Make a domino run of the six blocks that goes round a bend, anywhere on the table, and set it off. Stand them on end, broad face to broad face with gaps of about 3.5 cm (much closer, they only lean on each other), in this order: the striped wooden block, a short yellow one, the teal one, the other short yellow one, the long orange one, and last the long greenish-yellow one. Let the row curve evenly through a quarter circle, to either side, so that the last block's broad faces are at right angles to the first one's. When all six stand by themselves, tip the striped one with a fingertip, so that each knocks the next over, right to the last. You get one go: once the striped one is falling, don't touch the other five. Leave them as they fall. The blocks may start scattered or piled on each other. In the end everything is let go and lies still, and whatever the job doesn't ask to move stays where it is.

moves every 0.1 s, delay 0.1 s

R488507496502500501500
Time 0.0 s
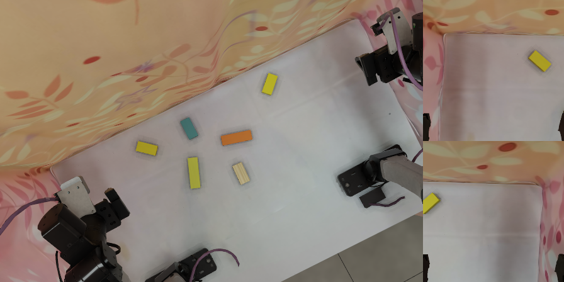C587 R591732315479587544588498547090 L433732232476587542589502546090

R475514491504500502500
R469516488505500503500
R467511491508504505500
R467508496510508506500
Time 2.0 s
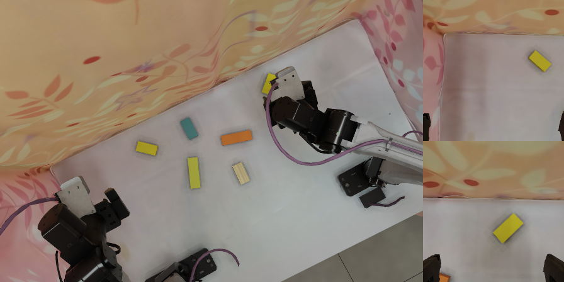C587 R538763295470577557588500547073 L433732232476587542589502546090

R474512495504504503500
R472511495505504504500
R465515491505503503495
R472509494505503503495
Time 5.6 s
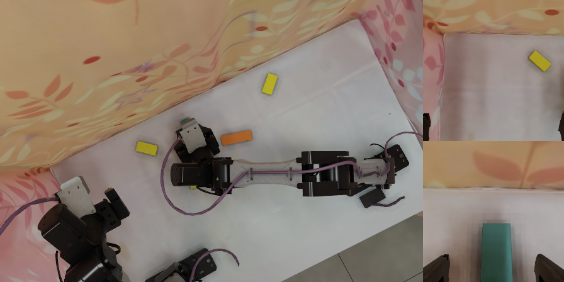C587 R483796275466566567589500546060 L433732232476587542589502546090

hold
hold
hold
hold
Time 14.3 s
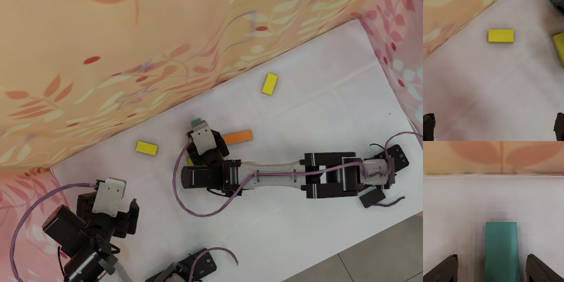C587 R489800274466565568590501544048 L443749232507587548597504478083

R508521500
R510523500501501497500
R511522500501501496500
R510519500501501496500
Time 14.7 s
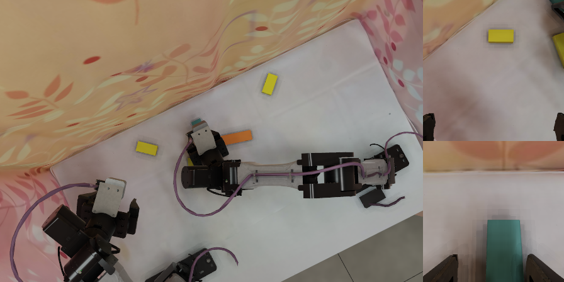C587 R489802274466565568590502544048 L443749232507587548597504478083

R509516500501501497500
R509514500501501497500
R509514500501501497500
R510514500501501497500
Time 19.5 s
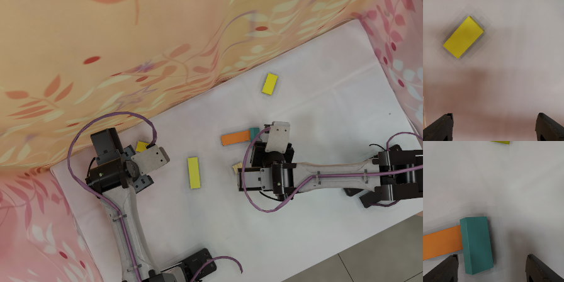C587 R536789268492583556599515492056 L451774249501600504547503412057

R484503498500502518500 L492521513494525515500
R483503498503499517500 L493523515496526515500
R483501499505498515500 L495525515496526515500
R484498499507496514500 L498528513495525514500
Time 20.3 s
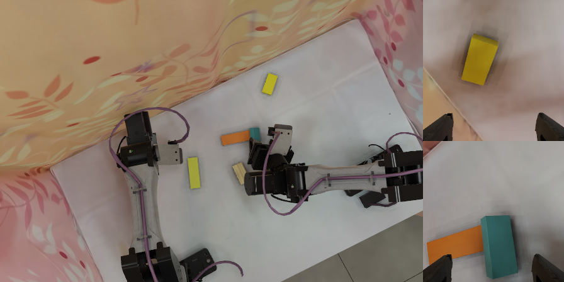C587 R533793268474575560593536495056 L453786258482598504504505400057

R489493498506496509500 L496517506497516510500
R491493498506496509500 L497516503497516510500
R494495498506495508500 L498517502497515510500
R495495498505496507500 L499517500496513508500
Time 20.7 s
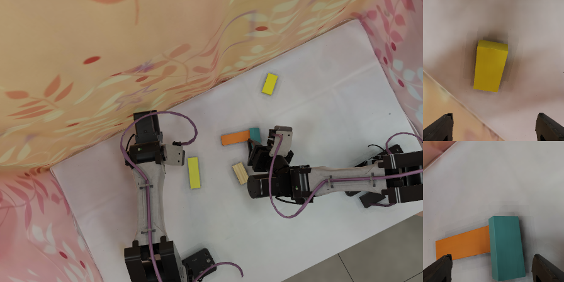C587 R532794268467570563591542501056 L454791261475596508487505401057

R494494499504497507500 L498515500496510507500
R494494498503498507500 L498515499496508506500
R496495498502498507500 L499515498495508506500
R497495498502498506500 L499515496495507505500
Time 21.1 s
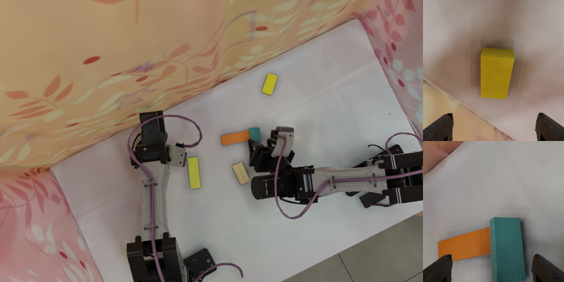C587 R532794268463567564589546502056 L454793263472596510480505402057

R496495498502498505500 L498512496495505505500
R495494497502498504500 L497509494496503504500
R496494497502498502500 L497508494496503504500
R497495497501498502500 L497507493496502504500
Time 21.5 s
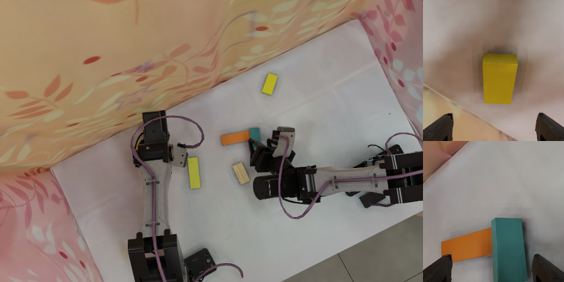C587 R532794268461566565587549503056 L454794264471595511477504403057

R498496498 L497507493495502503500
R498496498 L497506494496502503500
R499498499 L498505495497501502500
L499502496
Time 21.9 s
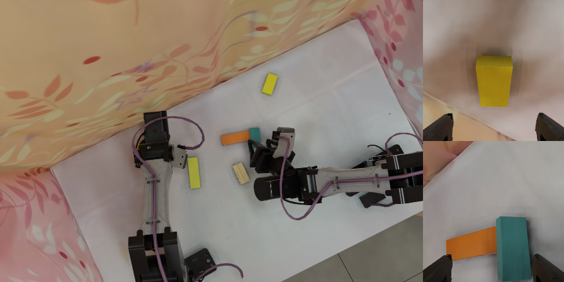C587 R531793267459565564586550504056 L454796262469595508475500403057

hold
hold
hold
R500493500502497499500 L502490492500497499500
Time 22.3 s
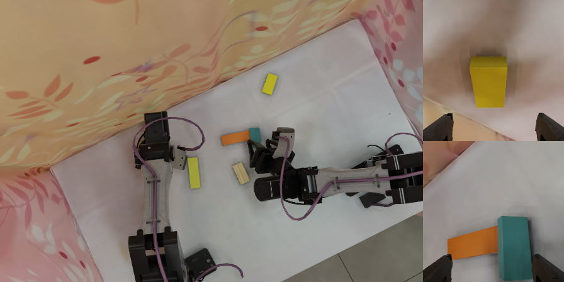C587 R531793268459564564586550505056 L454796262468594508475500403057

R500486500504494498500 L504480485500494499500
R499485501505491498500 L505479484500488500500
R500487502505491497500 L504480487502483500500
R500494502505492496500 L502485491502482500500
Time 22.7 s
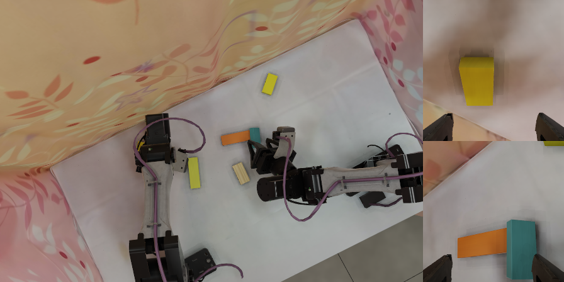C587 R531789268455562564586550511056 L455794258468595504479497402057

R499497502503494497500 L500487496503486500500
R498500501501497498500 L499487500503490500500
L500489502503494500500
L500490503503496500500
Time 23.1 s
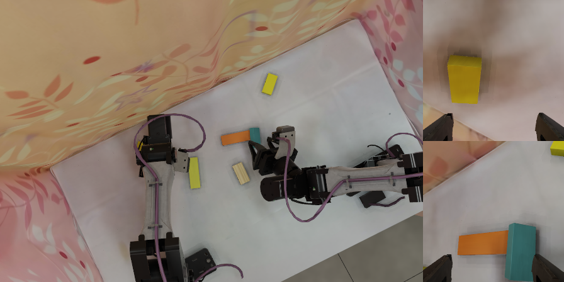C587 R531787268453561564586547518056 L455793256468595500490496401057

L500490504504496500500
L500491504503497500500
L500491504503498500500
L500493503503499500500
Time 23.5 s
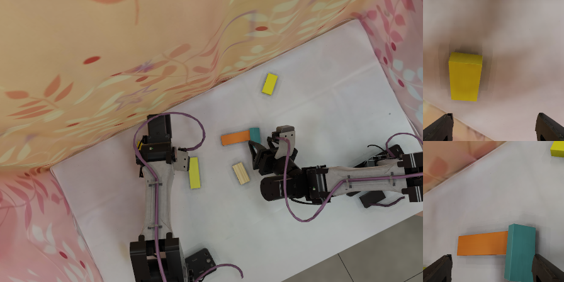C587 R531787268453561564586547518056 L455792256468595500493497400057

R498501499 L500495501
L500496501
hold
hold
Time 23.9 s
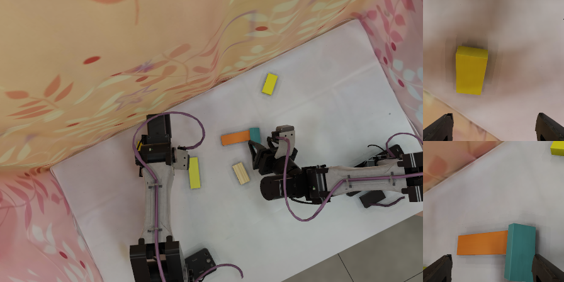C587 R531788268453562563586547518056 L455791257468595502493499400057

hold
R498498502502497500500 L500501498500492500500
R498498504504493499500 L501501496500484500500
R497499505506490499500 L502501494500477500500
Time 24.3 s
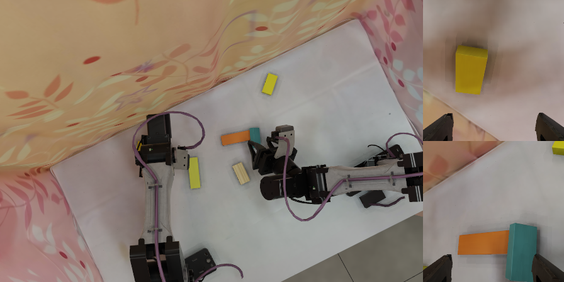C587 R530787268452561563586547519056 L455790257468595501497500400057

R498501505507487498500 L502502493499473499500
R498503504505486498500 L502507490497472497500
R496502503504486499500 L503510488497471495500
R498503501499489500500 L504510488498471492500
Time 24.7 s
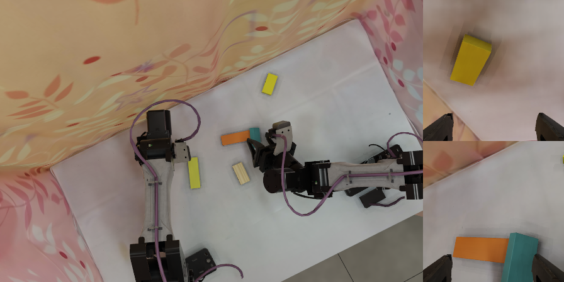C587 R530789270448560561585543530056 L456788256468595496520503402057

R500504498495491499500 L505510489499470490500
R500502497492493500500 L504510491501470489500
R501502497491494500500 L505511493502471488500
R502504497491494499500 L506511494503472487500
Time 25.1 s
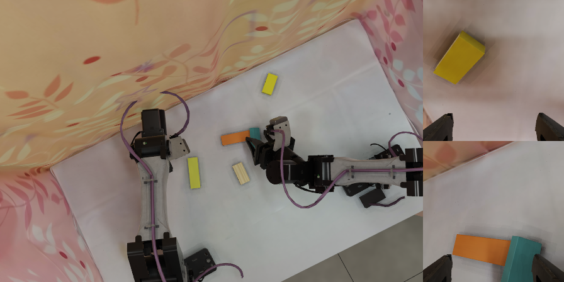C587 R529790271444563554583545533056 L456789254478597491549503413057

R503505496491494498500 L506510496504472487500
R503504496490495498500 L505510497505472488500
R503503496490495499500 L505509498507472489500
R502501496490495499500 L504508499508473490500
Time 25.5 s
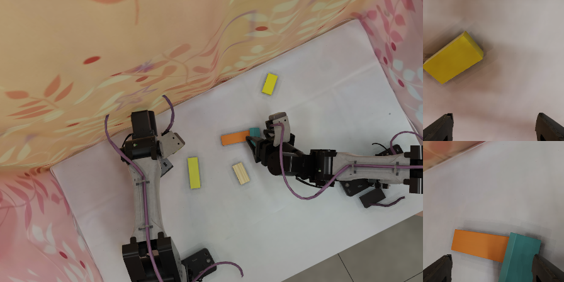C587 R530792272444569546583547531056 L457790253490599492570501429057

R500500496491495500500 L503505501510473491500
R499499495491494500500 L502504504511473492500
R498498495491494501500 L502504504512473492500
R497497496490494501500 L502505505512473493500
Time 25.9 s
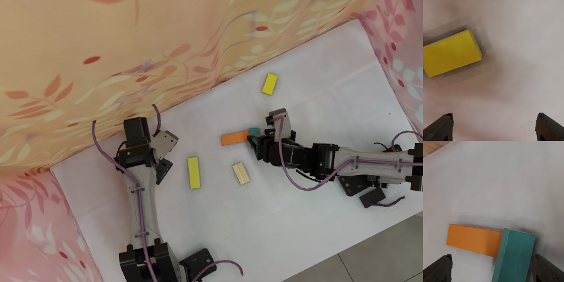C587 R530793272443573538582549529056 L458791252498600499586501449057

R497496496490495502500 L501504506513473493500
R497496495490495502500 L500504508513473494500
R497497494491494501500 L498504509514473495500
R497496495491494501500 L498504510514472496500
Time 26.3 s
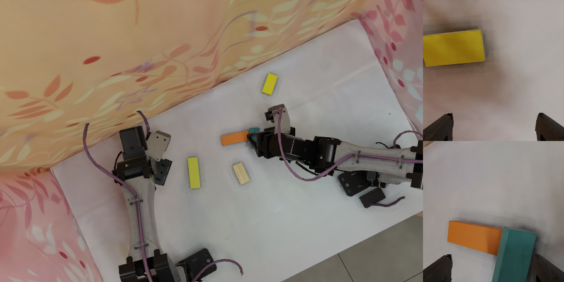C587 R530794273443576530582551526056 L458792251501600507595501469057

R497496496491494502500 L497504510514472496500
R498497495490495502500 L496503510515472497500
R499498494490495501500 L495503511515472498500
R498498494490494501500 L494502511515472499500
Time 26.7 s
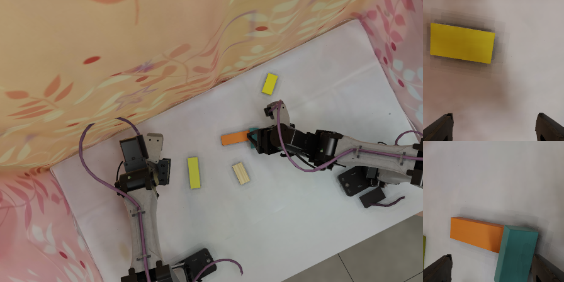C587 R530794273441578522581554523056 L458793251500598517600501494057

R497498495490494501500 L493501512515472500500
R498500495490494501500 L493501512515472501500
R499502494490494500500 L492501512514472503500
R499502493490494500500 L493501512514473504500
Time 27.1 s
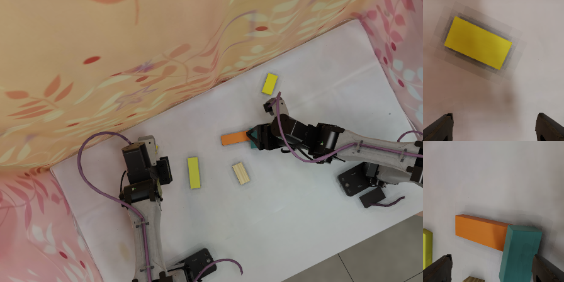C587 R530793274440579514579557520056 L458793251494596527598500521057

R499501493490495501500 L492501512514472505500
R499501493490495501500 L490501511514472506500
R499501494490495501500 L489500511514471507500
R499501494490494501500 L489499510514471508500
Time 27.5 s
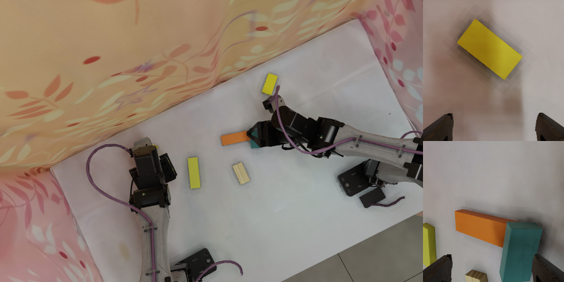C587 R530794274439579505579559517056 L458794252483593533590500544057

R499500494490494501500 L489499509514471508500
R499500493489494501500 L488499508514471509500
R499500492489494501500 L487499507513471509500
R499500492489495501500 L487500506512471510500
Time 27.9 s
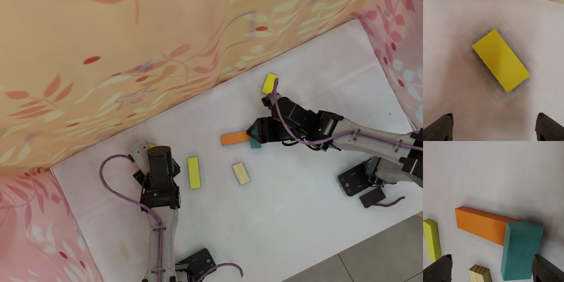C587 R529794274438579496578562512056 L457794254467587537575500567057

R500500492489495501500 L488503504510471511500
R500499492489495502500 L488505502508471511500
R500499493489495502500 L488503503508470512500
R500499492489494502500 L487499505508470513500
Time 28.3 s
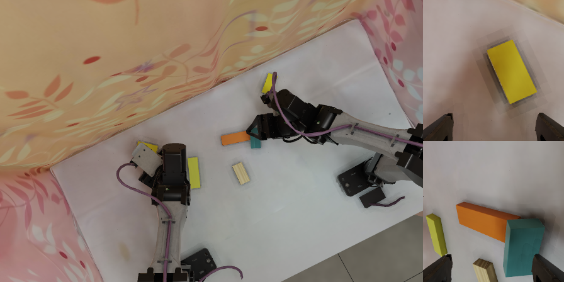C587 R530794274438577488577563508056 L456795255452582532556501583057

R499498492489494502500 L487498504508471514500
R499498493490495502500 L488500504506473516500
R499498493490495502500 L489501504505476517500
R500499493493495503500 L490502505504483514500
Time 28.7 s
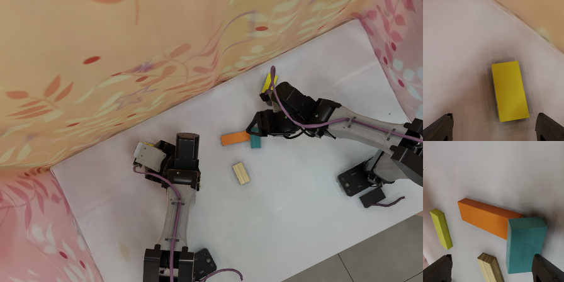C587 R529794275437575480576565504056 L456795259437574523534499594057

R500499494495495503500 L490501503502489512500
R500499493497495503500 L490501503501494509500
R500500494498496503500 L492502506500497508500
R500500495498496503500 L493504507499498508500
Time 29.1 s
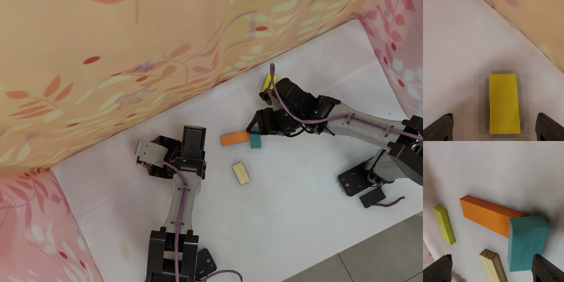C587 R529794274436573477575566504056 L455795260431569520526498596057

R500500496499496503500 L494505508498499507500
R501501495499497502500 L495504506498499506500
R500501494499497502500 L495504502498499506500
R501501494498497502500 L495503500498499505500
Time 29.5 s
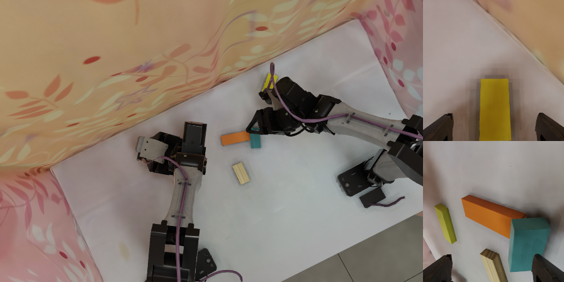C587 R529794275435573477574567505056 L454795263429568520525498597057

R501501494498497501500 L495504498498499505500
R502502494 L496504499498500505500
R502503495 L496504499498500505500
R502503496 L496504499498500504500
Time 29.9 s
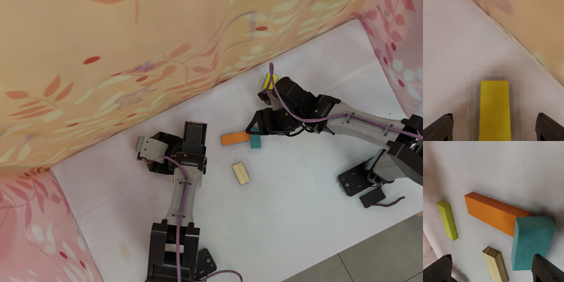C587 R529793274435571475573569506056 L454795262428567519525499597057

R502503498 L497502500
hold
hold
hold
